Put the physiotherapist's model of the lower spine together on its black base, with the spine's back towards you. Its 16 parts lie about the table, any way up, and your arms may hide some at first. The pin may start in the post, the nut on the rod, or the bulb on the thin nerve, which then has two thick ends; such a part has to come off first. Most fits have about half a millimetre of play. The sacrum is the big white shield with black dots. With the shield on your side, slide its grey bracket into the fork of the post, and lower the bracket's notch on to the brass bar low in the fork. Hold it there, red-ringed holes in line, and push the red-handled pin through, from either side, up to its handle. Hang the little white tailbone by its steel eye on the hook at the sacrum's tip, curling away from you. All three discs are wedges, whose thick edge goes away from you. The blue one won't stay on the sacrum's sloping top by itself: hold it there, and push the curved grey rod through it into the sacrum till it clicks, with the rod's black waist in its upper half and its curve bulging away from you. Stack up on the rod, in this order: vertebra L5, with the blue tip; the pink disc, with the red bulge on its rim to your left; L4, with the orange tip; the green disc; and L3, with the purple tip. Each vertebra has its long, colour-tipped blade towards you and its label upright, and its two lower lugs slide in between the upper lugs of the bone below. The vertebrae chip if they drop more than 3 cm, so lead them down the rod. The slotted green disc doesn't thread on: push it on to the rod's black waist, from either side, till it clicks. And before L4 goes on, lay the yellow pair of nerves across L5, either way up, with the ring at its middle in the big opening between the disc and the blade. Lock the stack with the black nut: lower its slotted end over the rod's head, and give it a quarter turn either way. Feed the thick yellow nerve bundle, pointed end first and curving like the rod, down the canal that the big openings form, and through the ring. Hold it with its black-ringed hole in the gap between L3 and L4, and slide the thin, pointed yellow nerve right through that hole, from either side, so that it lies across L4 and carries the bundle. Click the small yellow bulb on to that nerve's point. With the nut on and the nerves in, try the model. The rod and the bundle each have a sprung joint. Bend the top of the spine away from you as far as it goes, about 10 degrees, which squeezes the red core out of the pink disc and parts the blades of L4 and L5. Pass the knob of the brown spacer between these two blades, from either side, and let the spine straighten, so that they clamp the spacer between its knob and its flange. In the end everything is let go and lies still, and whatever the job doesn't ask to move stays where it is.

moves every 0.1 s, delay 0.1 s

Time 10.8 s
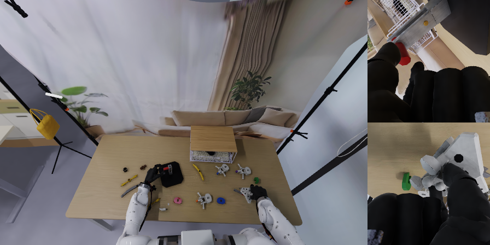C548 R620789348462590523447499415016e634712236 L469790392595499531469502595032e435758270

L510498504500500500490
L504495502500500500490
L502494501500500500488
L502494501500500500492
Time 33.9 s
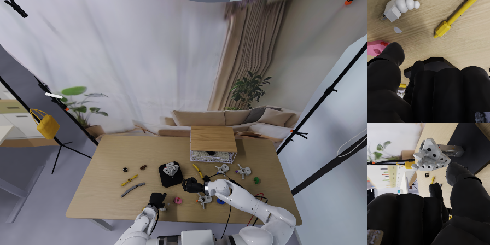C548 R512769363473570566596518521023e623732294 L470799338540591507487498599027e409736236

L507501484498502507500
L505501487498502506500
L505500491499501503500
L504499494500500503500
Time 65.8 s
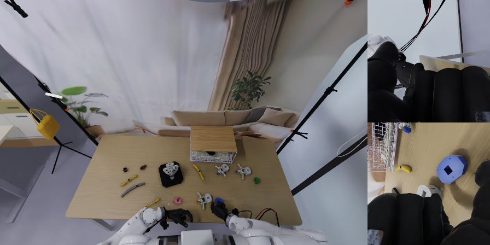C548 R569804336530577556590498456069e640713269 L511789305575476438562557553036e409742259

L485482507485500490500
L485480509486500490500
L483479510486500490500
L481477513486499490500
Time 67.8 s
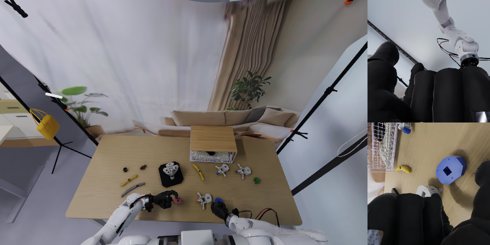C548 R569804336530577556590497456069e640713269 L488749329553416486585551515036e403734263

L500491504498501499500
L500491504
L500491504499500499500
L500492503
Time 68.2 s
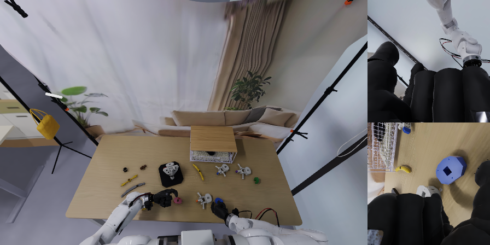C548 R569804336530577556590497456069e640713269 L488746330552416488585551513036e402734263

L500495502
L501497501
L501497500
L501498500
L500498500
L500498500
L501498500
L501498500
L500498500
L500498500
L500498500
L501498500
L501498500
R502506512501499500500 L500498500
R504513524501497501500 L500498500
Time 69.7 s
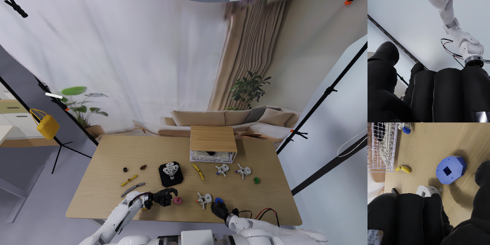C548 R569805337529577556590498457069e639714270 L488745331552416488585551513036e402733263

R506513528 L500498500
R507511526 L501498500
R503508517 L501498500
R502505511
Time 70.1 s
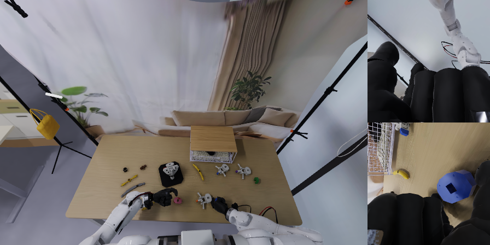C548 R571810347528577557591499458069e638718271 L488745331552416488585551513036e402733264

R499504503500500500492
R498503499500500500492
R497504496500500500487
R497505495500500500491
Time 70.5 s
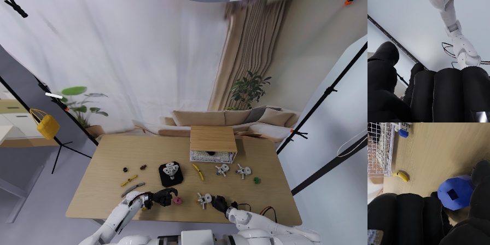C548 R571811348528577558591499458058e637720271 L488745331552416488585551513036e402733264

R497504496500500500487
R498503496499500500490
R498503497499500500493
R498503497499500500493
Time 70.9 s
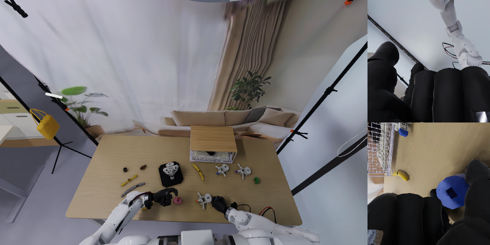C548 R570811348528576558591499458053e637719271 L488745331552416488585551513036e402733264

R499503497499500500493
R499503497
R499503497
R499491497
R499479497
R498471499
R498470501
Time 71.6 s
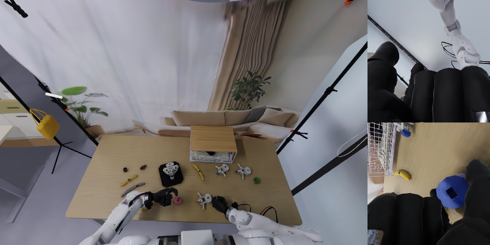C548 R571805346528577557591498458053e638716271 L488745331552416488585551513036e402733264

R498482501
R499492501
R499498501
R499498501
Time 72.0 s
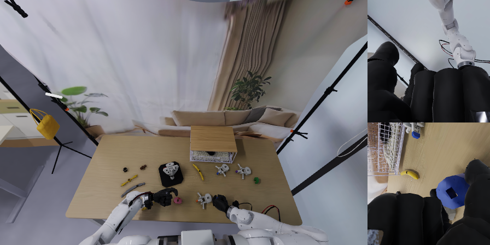C548 R570801346528577557591499458053e640712271 L488745331552416488585551513036e402733264

R499498501
R499498501
R499498501
R499498501
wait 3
R496496501499500505490
R492493502497500510490
R488489504496500514490
R486486506496500516490
R486485506496500517490
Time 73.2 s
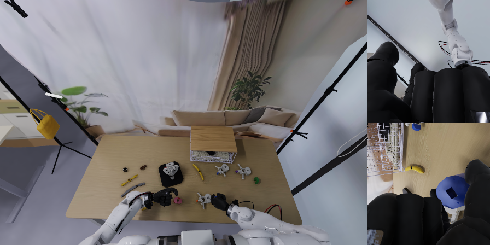C548 R565797347512585551589513457053e640710271 L488745331552416488585551513036e402733264

R486486506496500517490
R487487506496501517490
R487487506496501517490
R486487505496500517490
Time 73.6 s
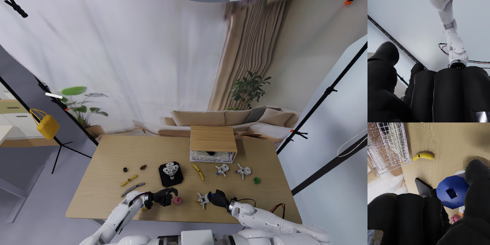C548 R559791349490589544583532454053e640710272 L488745331552416488585551513036e402733264

R485487505496500518490
R485487506496501518490
R486488506496501517490
R485488505496500517490
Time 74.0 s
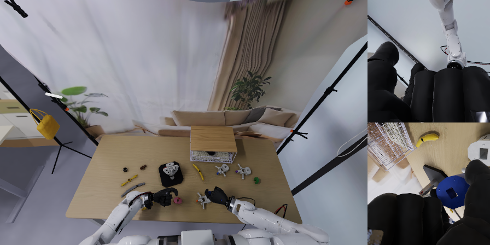C548 R552785350467587538572549451053e639713272 L488745331552416488585551513036e402733264

R485488505495500518490
R485488505495500518490
R485488505496501517490
R485488505496501517490
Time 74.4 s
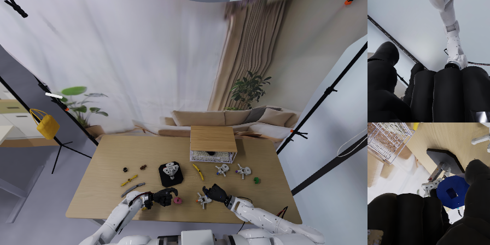C548 R546780352446578531557561446053e637718272 L488745331552416488585551513036e402733264

R485488504495500518490
R485488504495500518490
R485488504495501518490
R485489504495501518490
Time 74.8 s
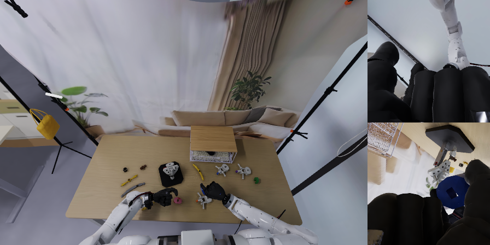C548 R539774353427564525540569440053e634725273 L488745331552416488585551513036e402733264

R484489504495500518490
R484488504495500518490
R485488504495501518490
R485488504495501518490
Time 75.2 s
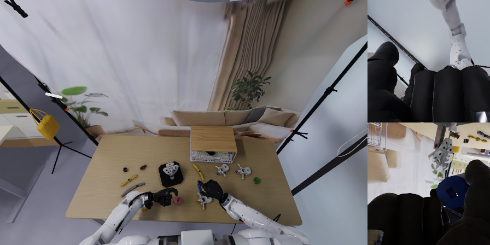C548 R533769355413545521521572434053e630733273 L488745331552416488585551513036e402733264

R484489504495500518490
R484488504495500518490
R484488504495501518490
R484487504496501518490
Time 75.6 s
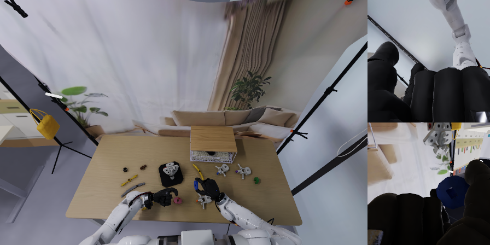C548 R527763356404522519502569428053e623740273 L488745331552416488585551513036e402733264

R483488504495500518490
R484489504495500518490
R484488504495501518490
R487491503496501514490
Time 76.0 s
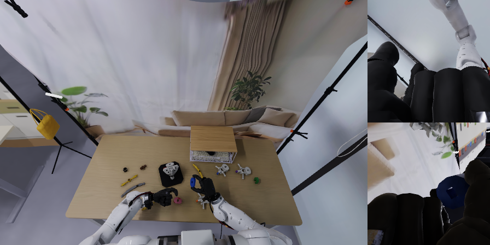C548 R520758358402499519484561423053e616747273 L488745331552416488585551513036e402734264

R489493501497500511490
R494498500498500506490 L508508510
R497501499 L516516520499501500500
R499502499 L511512516
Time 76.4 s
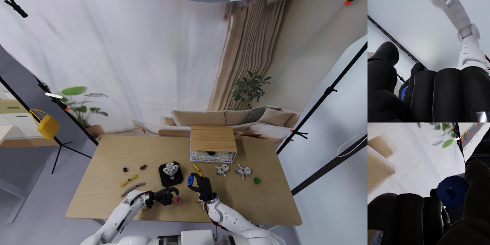C548 R518756358402490519479557421053e612751273 L491748334552415488585551512036e405737266

R499502499 L511513517
R499502499 L515518521
R499501499 L519520525
R499501498 L512513517
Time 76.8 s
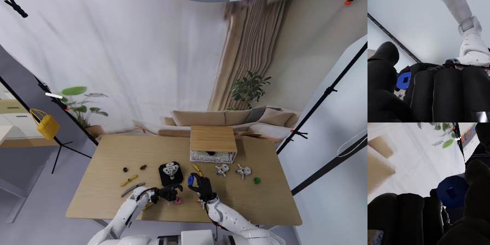C548 R518756358402490519479557421053e611751273 L497754342552415488585550512036e413743273

R499501498 L512513517
R499501499 L513516519
L514515519
L511513516
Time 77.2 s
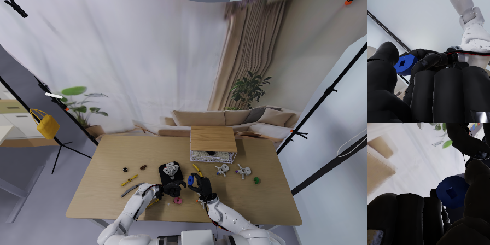C548 R518756358402490519479557421053e611751273 L502759349552415488586550512036e420747280

L507509511
L506508509
L505508508
L505507507
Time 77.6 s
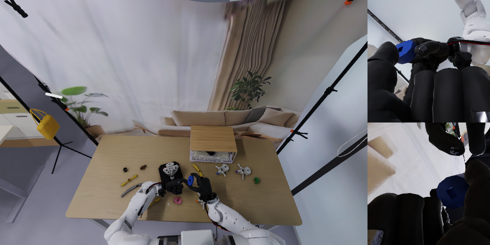C548 R518756358402490519479557421053e611751273 L505762353552415488586550512036e425749285

L504506506
L503505505
L503505505
L503505505
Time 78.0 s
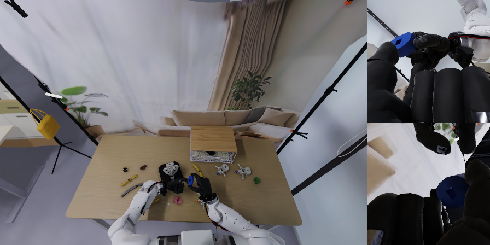C548 R518756358402490519479557421053e611751273 L506764356552415488586550512036e428749287

L503505504
L501503502
L500502500
hold
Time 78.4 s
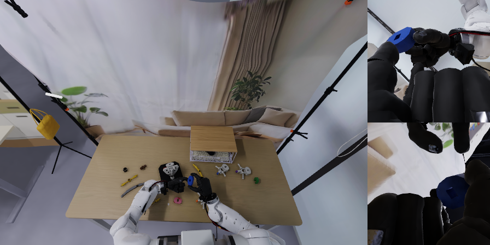C548 R518756358402490519479557421053e611751273 L507764357552415488586550512036e429750288

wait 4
L506493498
L512484497500499500500
L514478495
L513479495500499499500
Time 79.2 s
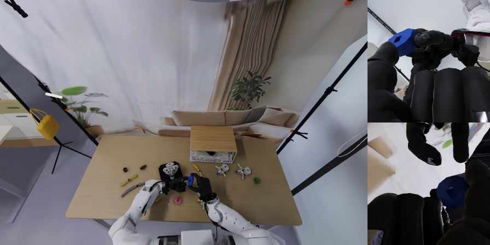C548 R517756358402490519479557421053e611751273 L511760356552416488585551513036e428750287

L510483496
L508486496
L504492500500500500492
L501496503500500500492
